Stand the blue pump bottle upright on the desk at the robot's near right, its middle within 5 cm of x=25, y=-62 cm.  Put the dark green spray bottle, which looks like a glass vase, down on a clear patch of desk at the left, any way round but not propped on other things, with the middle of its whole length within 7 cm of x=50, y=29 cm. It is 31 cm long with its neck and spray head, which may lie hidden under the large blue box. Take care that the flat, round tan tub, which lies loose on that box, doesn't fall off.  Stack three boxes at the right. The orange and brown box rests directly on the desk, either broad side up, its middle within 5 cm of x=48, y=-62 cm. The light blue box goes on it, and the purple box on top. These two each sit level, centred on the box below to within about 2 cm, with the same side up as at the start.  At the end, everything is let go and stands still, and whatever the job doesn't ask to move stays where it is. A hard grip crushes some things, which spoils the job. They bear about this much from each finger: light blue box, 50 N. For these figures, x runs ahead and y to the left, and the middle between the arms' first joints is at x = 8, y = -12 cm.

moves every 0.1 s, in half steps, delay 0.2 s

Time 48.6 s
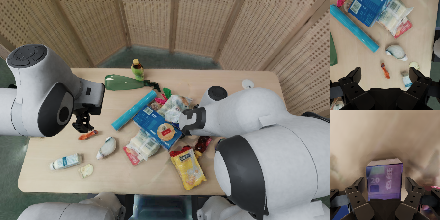C568 R547728321501600500553500415068e547573256 L436654304500600500496500400085e430571185

R499498498498500501460
R499498498498500501460
R499500498500500500460
R499500498500500500460
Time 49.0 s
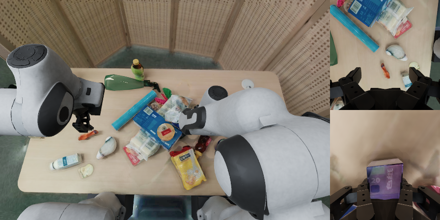C568 R547727322500600500553500415043e547573256 L436654304500600500496500400085e430571185

R499500498500500500460
hold
hold
R500482500500502500490
